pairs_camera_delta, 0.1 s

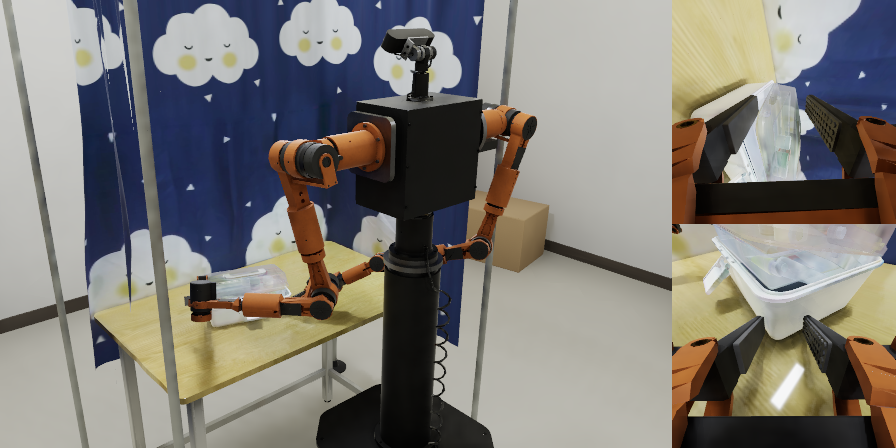R -149 258 1929, -85 42 32, 18 -33 93, 43. L -400 206 1817, -19 -8 98, -7 -99 -10, 54. Camera 935, 0 -94 -34

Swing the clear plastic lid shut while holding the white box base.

R: position x=+0 y=+0 z=+0 rotation rx=+0.0 ry=+0.0 rz=+0.0 grip=-2 | L: position x=+2 y=+6 z=-6 rotation rx=+0.4 ry=-0.3 rz=-0.7 grip=-1
